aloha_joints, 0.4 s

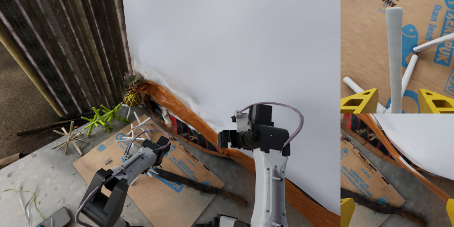R joints -13 77 99 -83 -5 -10, 278 -260 318, 49 -3 -87, -2 -100 2, 94. L joints -31 95 63 -60 -35 -104, 286 150 101, 28 51 -81, 94 -32 12, 40. Camera -57 23 887, 64 -4 -77, -3 -100 3
[-0.542, 1.651, 1.104, -1.055, -0.608, -1.823, 0.42, -0.222, 1.340, 1.720, -1.444, -0.079, -0.182, 1.00]

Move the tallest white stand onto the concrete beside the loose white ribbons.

[-0.502, 1.661, 1.073, -1.003, -0.613, -1.774, 0.43, -0.222, 1.340, 1.720, -1.444, -0.079, -0.182, 1.00]
